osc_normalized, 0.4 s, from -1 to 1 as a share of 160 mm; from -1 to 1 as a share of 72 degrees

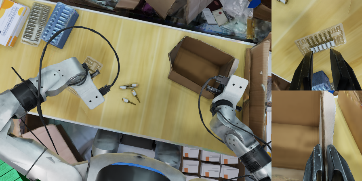R 293 -228 107, 71 -14 -69, -19 -98 0, 5. L 220 188 124, -1 0 -100, -71 70 1, 21. Camera 154 24 866, 9 1 -100, 18 -98 0

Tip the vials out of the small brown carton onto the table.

[0.001, 0.006, -0.001, -0.002, -0.001, 0.002, 0.56, 0.000, 0.000, 0.000, 0.000, 0.000, 0.000, 0.50]
